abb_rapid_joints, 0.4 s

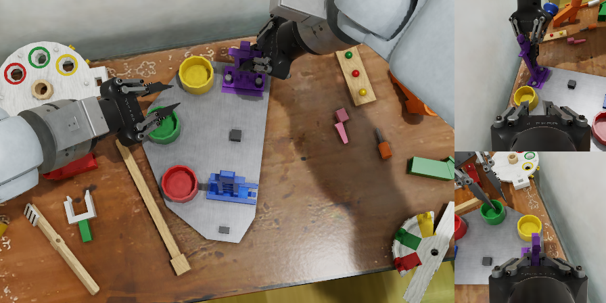R joints 26 70 -92 57 65 -15 -45, 629 -13 75, 8 50 -86, 99 -12 2, 10. L joints 140 45 -71 -97 -68 3 5, 571 93 99, 46 -55 -70, -89 -34 -31, 25. Camera 308 -7 864, 23 2 -97, 0 -100 -2
T_ROB_R: MoveAbsJ [25.5,69.7,-92.1,57.1,64.5,-14.6,-44.9], vmax, fine, tool0;
T_ROB_R: g_MoveTo 10.1;
T_ROB_L: MoveAbsJ [140.4,45.4,-71.1,-97.3,-68.4,3.1,5.1], vmax, fine, tool0;
T_ROB_L: g_MoveTo 25.1;

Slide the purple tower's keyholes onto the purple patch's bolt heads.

T_ROB_R: MoveAbsJ [25.4,69.9,-92.0,57.2,64.7,-14.5,-45.6], vmax, fine, tool0;
T_ROB_R: g_MoveTo 0.0;
T_ROB_L: g_MoveTo 26.4;
